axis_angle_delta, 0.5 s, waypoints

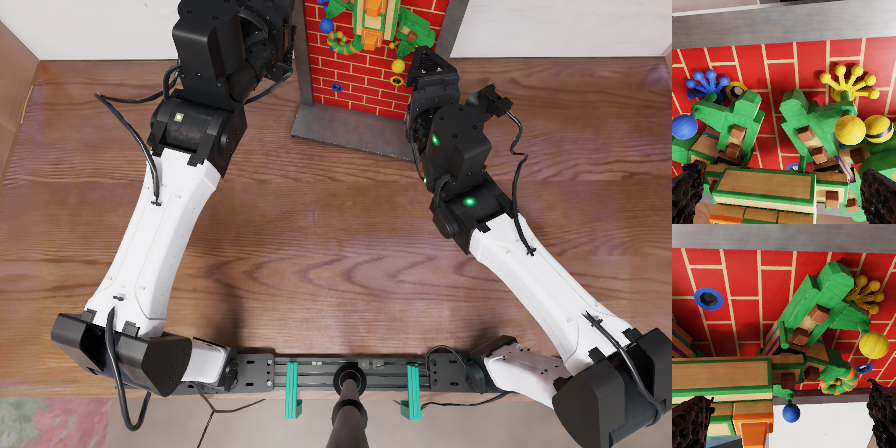R 430 -106 351, 99 9 -9, -8 -9 -99, 75. L 473 90 440, 91 -37 -17, 12 -15 98, 74. Camera 0 21 873, 34 1 -94, 0 -100 -1

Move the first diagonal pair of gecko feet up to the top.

done
